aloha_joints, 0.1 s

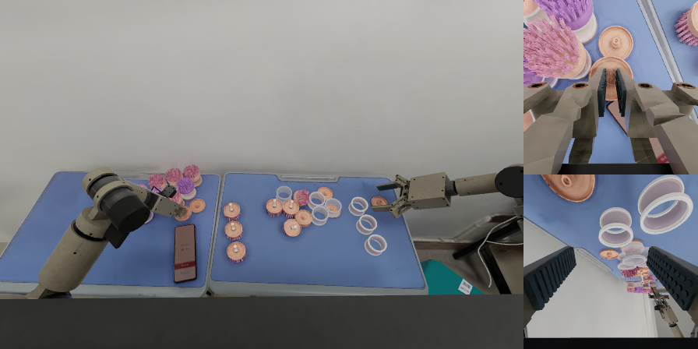R joints 126 -70 70 81 61 -80 -46, 467 -348 80, 30 62 -73, -90 43 -1, 72. L joints -99 -100 135 -111 7 104 -16, 442 239 57, 32 -17 -93, -45 -89 1, 10. Base. Head 0 53. Camera 78 0 721, 60 -1 -80, -1 -100 0
[-1.719, -1.740, 2.362, -1.945, 0.129, 1.816, -0.285, 0.13, 2.202, -1.218, 1.228, 1.420, 1.057, -1.388, -0.801, 0.95, 0.000, 0.000, 0.000, 0.000, 0.920]

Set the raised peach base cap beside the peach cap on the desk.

[-1.736, -1.749, 2.366, -1.965, 0.126, 1.854, -0.287, 0.00, 2.201, -1.228, 1.211, 1.449, 1.044, -1.398, -0.777, 0.96, 0.000, 0.000, 0.001, 0.000, 0.919]
